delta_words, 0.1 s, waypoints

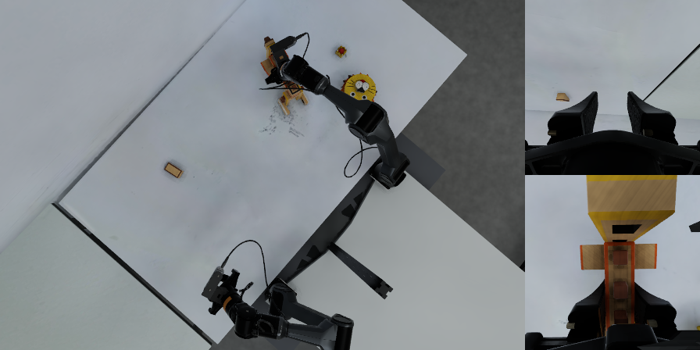R 61 1264 408, -13 97 22, 87 1 49, 31. L -154 1169 -284, -49 82 29, -51 0 -86, 39. Camera 1340, 0 100 4, 100 0 0

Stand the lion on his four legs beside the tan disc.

R right 1 up 2 away 2 tipaway 1 close 31 L right 0 tipaway 0 open 1
